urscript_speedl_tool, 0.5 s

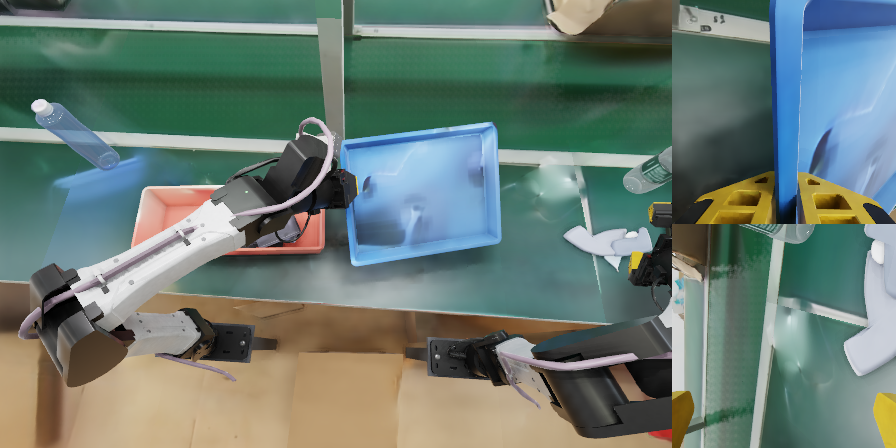R 580 616 202, 24 60 76, 10 76 -64, 93. L 12 588 297, 57 68 47, 82 -53 -22, 7. Camera 800, -2 94 34, 100 2 0

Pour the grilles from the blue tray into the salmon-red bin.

speedl(in_tool([0.000, 0.000, 0.000, 0.00, 0.00, 0.00]), a=5) # right
rq_move(0) # right
speedl(in_tool([-0.066, 0.044, 0.116, -0.08, -0.30, -0.25]), a=5) # left
rq_move(255) # left
